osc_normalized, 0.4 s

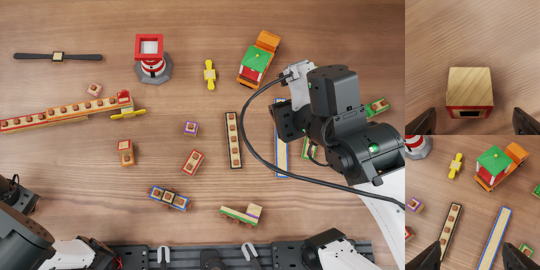R 289 -150 265, 60 21 -77, 33 -94 0, 49. L 142 461 27, -11 9 -99, 45 89 3, 61. Camera 27 25 885, 31 -2 -95, -3 -100 1

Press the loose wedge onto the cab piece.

[0.000, 0.000, 0.000, 0.000, 0.000, 0.000, -0.05, 0.002, -0.004, -0.002, 0.001, 0.004, 0.001, -0.22]
